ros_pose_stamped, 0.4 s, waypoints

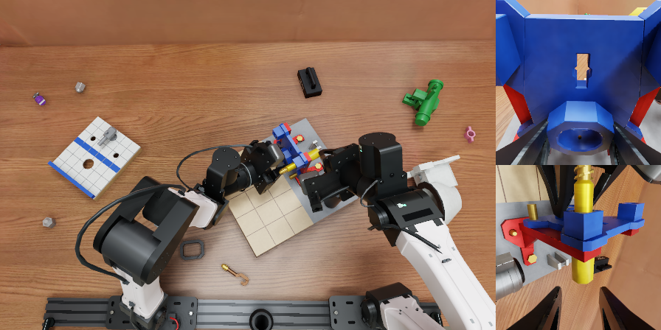R 307 -134 182, 62 35 -70, 62 33 71, 32. L 342 -52 99, 47 -84 -26, -88 -48 -1, 44. Camera 25 33 888, 36 0 -93, 0 -100 0
right_pose: {position: {x: 0.3067, y: -0.1342, z: 0.1817}, orientation: {x: 0.471, y: 0.793, z: 0.334, w: 0.194}}
right_gripper: {position: 0.0321}
left_pose: {position: {x: 0.3417, y: -0.0520, z: 0.0991}, orientation: {x: 0.683, y: -0.406, z: 0.524, w: 0.307}}
left_gripper: {position: 0.0440}

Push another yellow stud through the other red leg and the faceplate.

right_pose: {position: {x: 0.2964, y: -0.1465, z: 0.2042}, orientation: {x: 0.583, y: 0.739, z: 0.296, w: 0.163}}
right_gripper: {position: 0.0328}
left_pose: {position: {x: 0.3408, y: -0.0515, z: 0.0961}, orientation: {x: 0.686, y: -0.403, z: 0.524, w: 0.304}}
left_gripper: {position: 0.0000}
